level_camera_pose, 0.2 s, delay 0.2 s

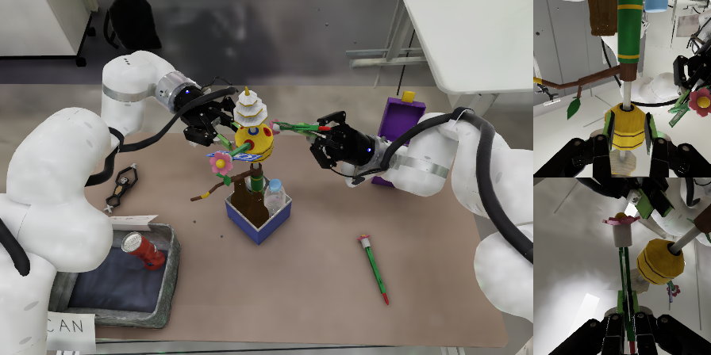R 82 629 493, -86 -51 -2, -26 47 -85, 9. L -66 662 495, 72 -2 -69, 69 -1 72, 39. Camera 952, 0 86 51, 100 0 0
R520657373414449498474547415009 L483666374572498431569499572039

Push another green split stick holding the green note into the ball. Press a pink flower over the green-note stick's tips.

R517648383413451491473560425000 L482667373572499431569499572038
